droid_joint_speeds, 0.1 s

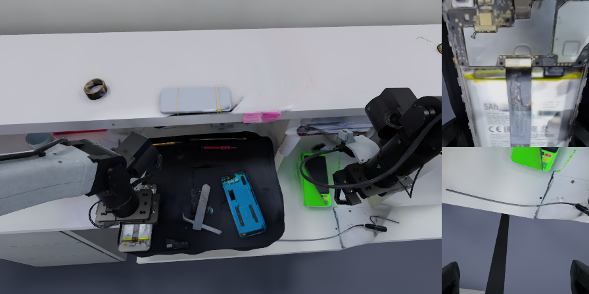R joints -1 84 58 -65 0 -13, 237 -315 102, -1 0 -100, 21 -98 0, 82. L joints -30 101 55 -45 -1 -30, 238 172 11, -3 3 -100, 0 -100 -3, 80. Camera 55 -1 570, 56 -6 -83, -6 -100 3

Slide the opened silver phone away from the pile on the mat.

[0.00, 0.00, 0.00, 0.00, 0.00, 0.00, 0.17, 0.01, 0.00, 0.00, 0.00, 0.00, 0.01, 0.19]
